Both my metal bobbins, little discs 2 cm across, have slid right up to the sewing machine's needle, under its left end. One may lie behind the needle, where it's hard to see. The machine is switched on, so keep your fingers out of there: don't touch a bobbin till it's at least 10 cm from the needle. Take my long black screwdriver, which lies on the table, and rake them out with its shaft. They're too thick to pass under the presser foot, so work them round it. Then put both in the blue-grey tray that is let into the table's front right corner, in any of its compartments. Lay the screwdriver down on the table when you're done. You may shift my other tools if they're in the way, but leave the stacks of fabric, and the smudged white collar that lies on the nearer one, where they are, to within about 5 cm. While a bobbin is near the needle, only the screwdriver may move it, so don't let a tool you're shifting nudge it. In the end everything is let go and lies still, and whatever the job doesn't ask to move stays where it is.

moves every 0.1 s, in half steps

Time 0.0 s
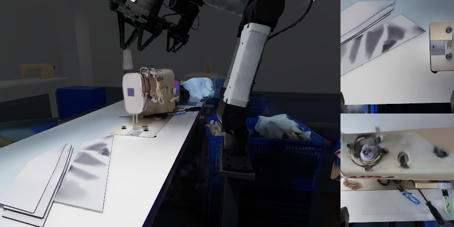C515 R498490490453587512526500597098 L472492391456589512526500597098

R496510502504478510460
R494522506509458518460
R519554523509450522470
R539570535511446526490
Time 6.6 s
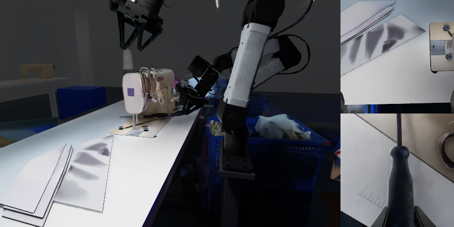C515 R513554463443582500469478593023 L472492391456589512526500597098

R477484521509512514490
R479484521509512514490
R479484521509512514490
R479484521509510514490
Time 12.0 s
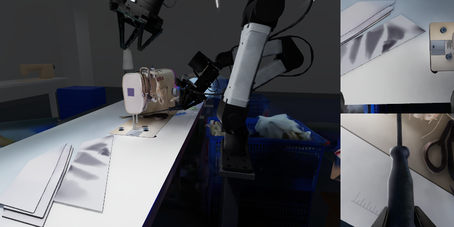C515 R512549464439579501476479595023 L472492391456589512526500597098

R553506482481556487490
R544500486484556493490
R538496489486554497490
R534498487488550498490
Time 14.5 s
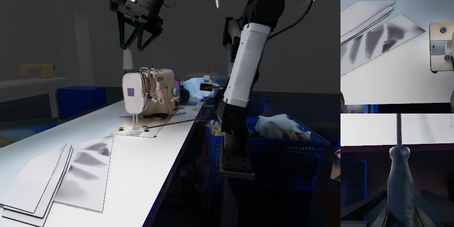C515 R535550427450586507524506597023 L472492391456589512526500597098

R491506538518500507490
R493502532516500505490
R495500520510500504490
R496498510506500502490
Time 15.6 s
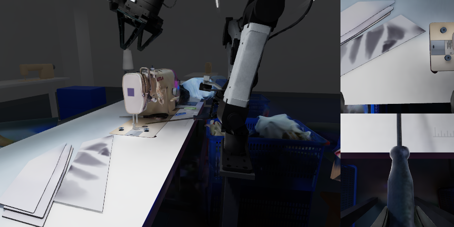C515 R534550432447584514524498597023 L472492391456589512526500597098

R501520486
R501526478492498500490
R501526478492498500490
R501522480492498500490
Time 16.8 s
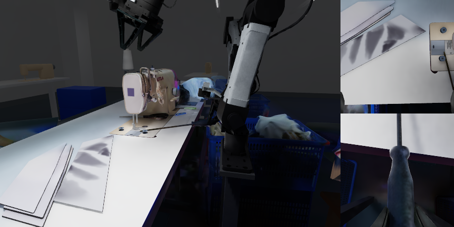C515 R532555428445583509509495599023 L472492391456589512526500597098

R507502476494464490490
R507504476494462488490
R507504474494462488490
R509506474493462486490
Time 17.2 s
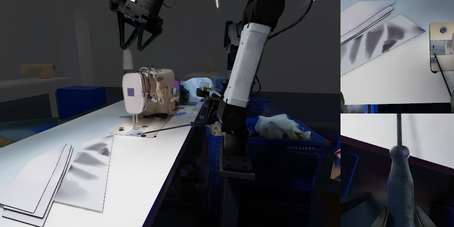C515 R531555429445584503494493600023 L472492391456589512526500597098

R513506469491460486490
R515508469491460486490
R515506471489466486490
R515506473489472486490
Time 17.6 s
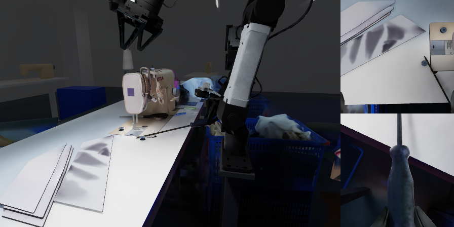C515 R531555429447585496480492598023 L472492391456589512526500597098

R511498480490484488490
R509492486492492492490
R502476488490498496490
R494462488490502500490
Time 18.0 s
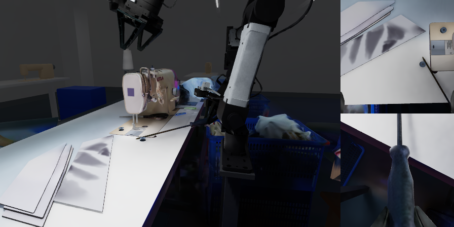C515 R531554430447585495478491597023 L472492391456589512526500597098

R469452477484512503490
R446448460478520507490
R422452457478530507490
R408458453478536509490
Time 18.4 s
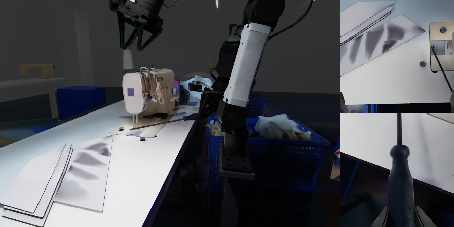C515 R523549430447584502492492599023 L472492391456589512526500597098

R404464450478548509490
R408466443478556513490
R417468431479568515490
R427476425479578517490
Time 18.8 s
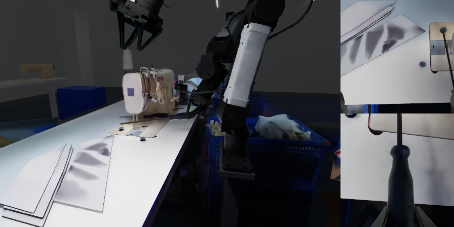C515 R511548424449584518520491598023 L472492391456589512526500597098

R437486424483578515490
R447492430488574510490
R458494440492566508490
R466496443494558506490
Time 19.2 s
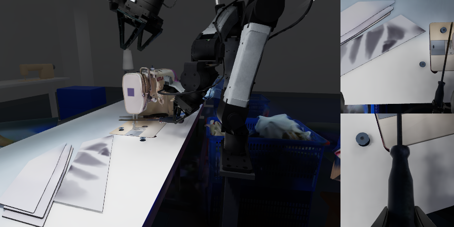C515 R501549412454583533552495585023 L472492391456589512526500597098

R472500455494548506490
R474502461494540504490
R481506473494526502490
R485508479494514502490
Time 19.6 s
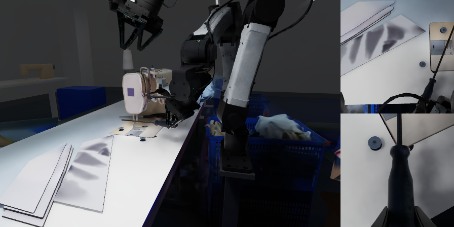C515 R497550406458582539565497576023 L472492391456589512526500597098

R494508490494508500490
R496506494496506498490
R496504492496504498490
R498504492
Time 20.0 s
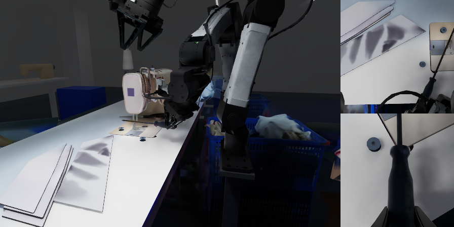C515 R497551406459582540566497575023 L472492391456589512526500597098

R498502490
R498502490494504500490
R498502490494504500490
R498502490
R498502492
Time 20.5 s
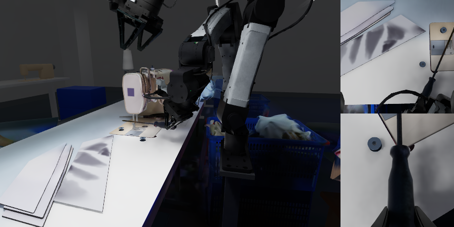C515 R496551405459582540567498574023 L472492391456589512526500597098

R500502494
R500500496
hold
hold
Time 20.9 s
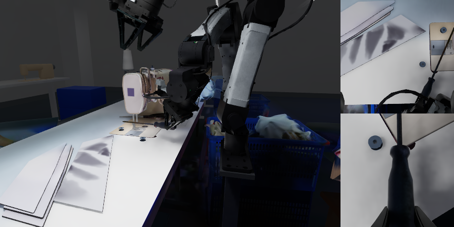C515 R496551405460583539568498573023 L472492391456589512526500597098

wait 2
R498504496
R496510492498498500490
R496516490496498498490
R496520490496498496490
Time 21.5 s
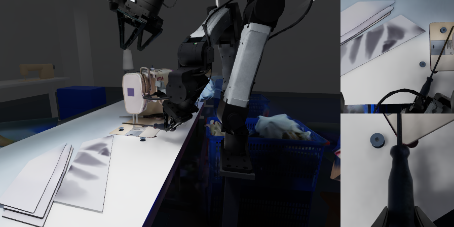C515 R496552404460584538568500573023 L472492391456589512526500597098

R498522494496498494490
R500522498496498492490
R502520500496496492490
R502518504498496494490
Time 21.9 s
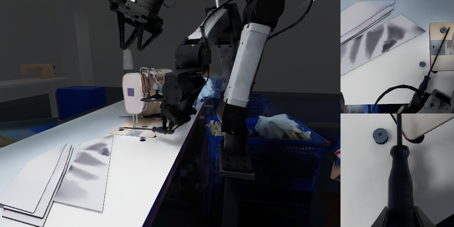C515 R495554403461585535569501573023 L472492391456589512526500597098

R506516510500486496490
R510514512500476496490
R519510521498460496490
R523496521492448496490
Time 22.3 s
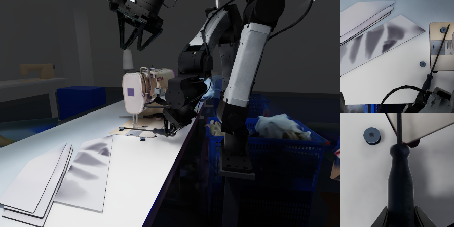C515 R497557408459584535561496579023 L472492391456589512526500597098

R529488533490440498490
R530486539490434498490
R530490547494434498490
R526492551496434496490
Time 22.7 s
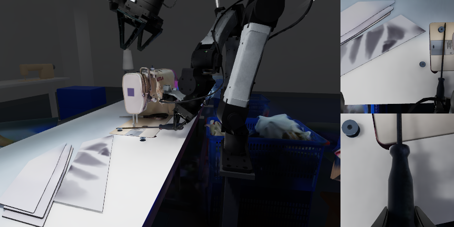C515 R503556419453585523537496593023 L472492391456589512526500597098

R524496549496436496490
R522500547498438496490
R522502543502438496490
R520504541508438494490
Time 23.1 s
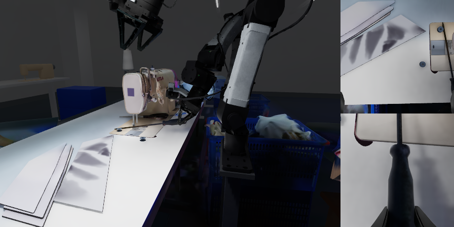C515 R506555431451586513515494599023 L472492391456589512526500597098

R517506535510440494490
R515506531512440494490
R513508528510440496490
R513510526510440496490
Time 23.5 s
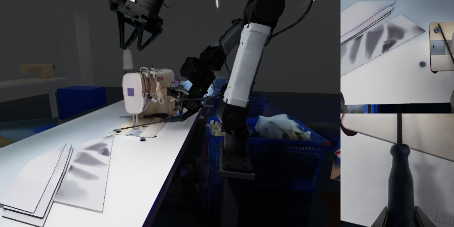C515 R507555440450586508494488599023 L472492391456589512526500597098

R511510522508440498490
R507510520508440498490
R505510516508440500490
R503508514508440502490
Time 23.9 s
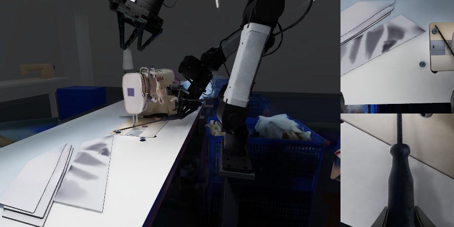C515 R506555448449586503476483596023 L472492391456589512526500597098

R502508510506440502490
R500508508504440502490
R498508508500444502490
R498510506496448502490
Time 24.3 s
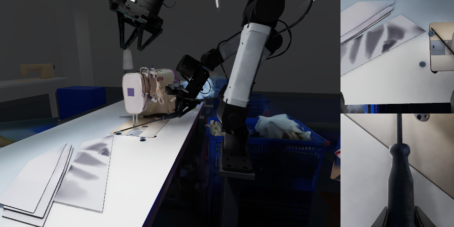C515 R504554454449586497461480590023 L472492391456589512526500597098

R512512492496468500490
R521514477496488498490
R528512455492494496490
R532512451488496494490
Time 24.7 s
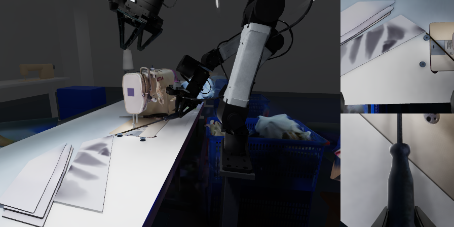C515 R506555452450586492454482587023 L472492391456589512526500597098

R532510453486498493490
R530510453486500493490
R530510453486500495490
R530508453486498495490
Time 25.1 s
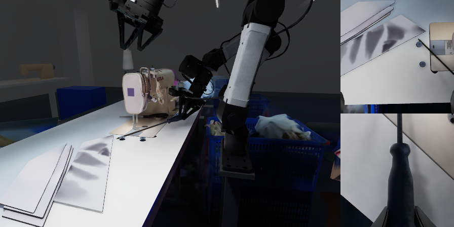C515 R509555445453587487453488587023 L472492391456589512526500597098

R528508459488496494490
R525506463490496494490
R521498477492492496490
R518490487492490498490
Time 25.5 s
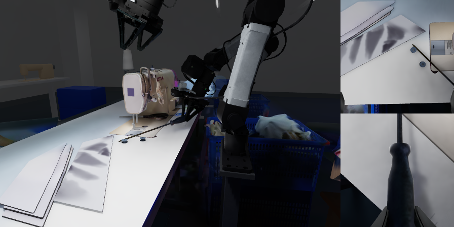C515 R512555440455588484452491587023 L472492391456589512526500597098

R514476495490490498490
R510464498488490500490
R498458496488492506490
R486454495486494513490
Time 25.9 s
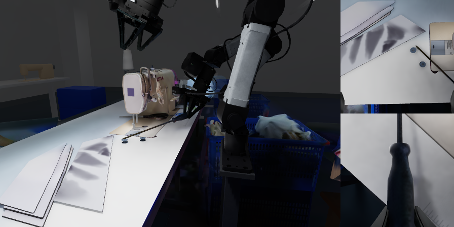C515 R513552443457589482452494588023 L472492391456589512526500597098

R484462489489494514490
R483470485490494512490
R487474480490492512490
R487476480490492512490
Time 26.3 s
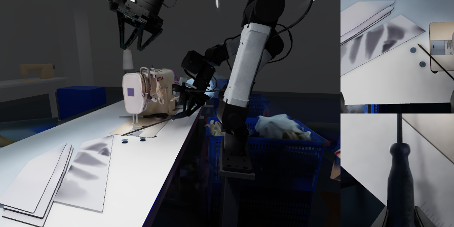C515 R513551444457588482453495588023 L472492391456589512526500597098

R487476480490492512490
R485476481490492512490
R485478483492492512490
R485482487494494510490
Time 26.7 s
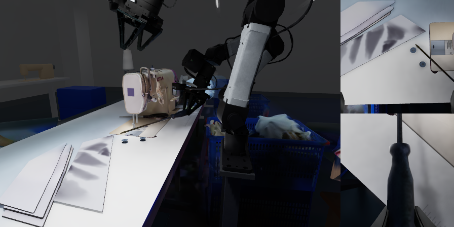C515 R512549442455587479451496587023 L472492391456589512526500597098

R488488490496496508490
R492492494
R494496498
hold
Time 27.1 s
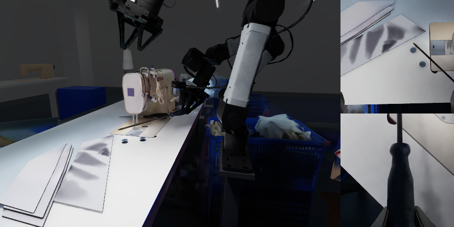C515 R511548441453585477450496587023 L472492391456589512526500597098

hold
hold
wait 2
R502502492498484500490
R503502482496468502490
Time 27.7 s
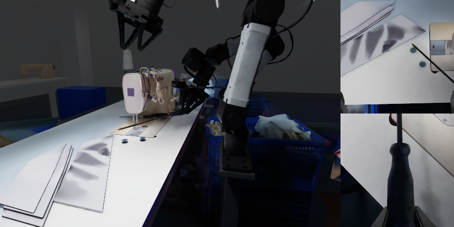C515 R511548441453585475447496585023 L472492391456589512526500597098

R499504474492448506490
R493508470490434508490
R485514469490432508490
R479518465490434506490
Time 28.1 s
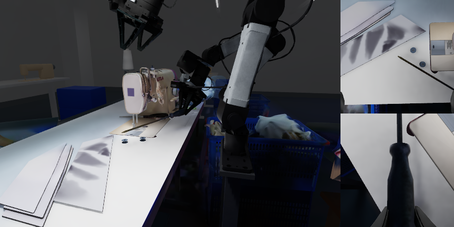C515 R509550439459583461428497570023 L472492391456589512526500597098

R475524467490448508490
R471526473490462508490
R477532483490480510490
R488546490490492506490
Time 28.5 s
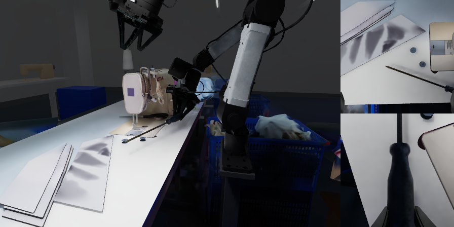C515 R503554436463580453418496557023 L472492391456589512526500597098

R504552496492498500490
R520558497492498492490
R522548497494498490490
R524540497494498490490
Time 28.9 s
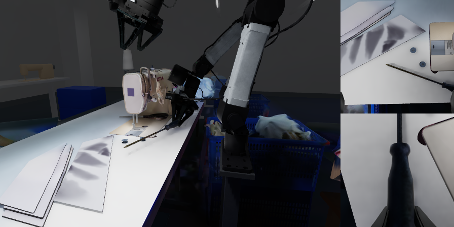C515 R503559437463579451418496557023 L472492391456589512526500597098

R528534495494498490490
R530532497494498488490
R532530497495498486524
R532528497495500486524
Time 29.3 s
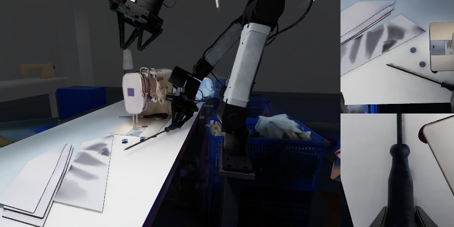C515 R503561437462578451418496557035 L472492391456589512526500597098

R532526497495500486521
R534528497497500484500
R536528497497500484500
R536528499497500484500
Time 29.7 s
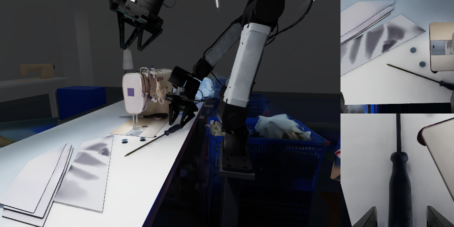C515 R503561436462578450418496557046 L472492391456589512526500597098

R536530499497500484500
R532524499497500486500
R522516499498500488500
R514510499498500492500
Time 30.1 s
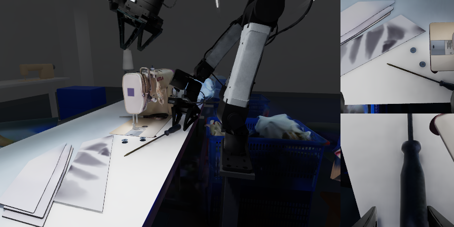C515 R506563436465579449417500556046 L472492391456589512526500597098

R510506500500500494500
R506504500
R504502502
hold
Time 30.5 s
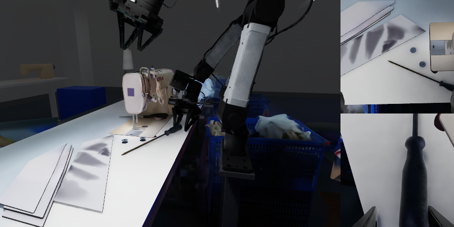C515 R507564436467580449417502556046 L472492391456589512526500597098

hold
hold
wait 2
R504490500500502496500
R512478498502504490500
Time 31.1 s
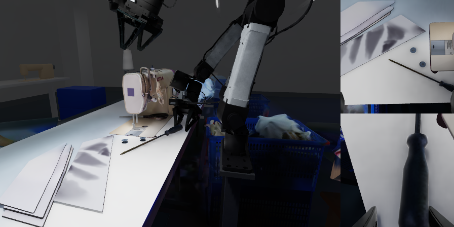C515 R508564436469580449418504557046 L472492391456589512526500597098

R500452492502512490500
R480426489504520494500
R443422482504544504500
R421434479502568508500
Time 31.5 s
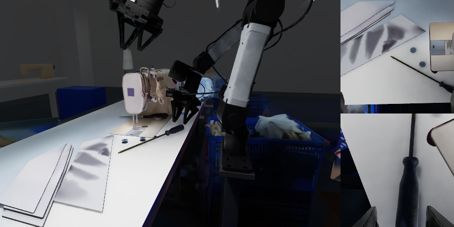C515 R505555433466581453424506564046 L472492391456589512526500597098

R421458473502582508500
R413464471500592512500
R407466468501592514500
R405466468501592516500
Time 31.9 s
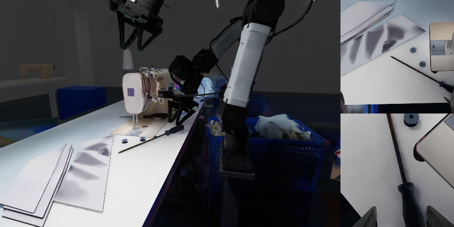C515 R499555425456585470449504586046 L472492391456589512526500597098

R401466470499590518500
R403466472499588520500
R399470476499586520500
R399474476499582520500
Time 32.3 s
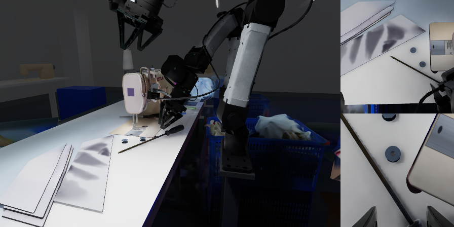C515 R487555419448585491483500599046 L472492391456589512526500597098

R405484478499568518500
R415496479499556516500
R433514483499534516500
R443526482499516516500
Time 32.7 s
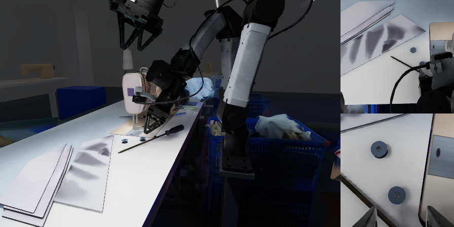C515 R477558415446584503506500600046 L472492391456589512526500597098

R459528488501506514500
R466524491501504514500
R472514497503502514500
R478512501502502512500
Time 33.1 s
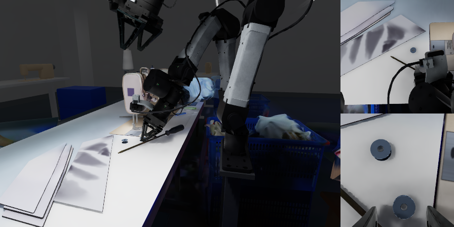C515 R475563413445583502506501600046 L472492391456589512526500597098

R482510505504502510500
R488512506506502506500
R490510508506502506500
R490504506506502506500
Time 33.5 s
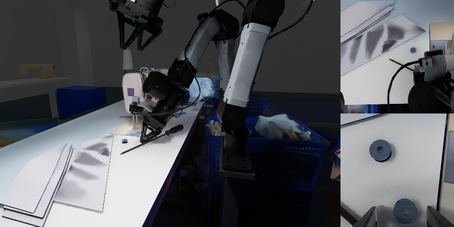C515 R474565413444583503507501600046 L472492391456589512526500597098

R488502506506502506500
R488500506506502506500
R488500506506502506500
R490500504504502506500
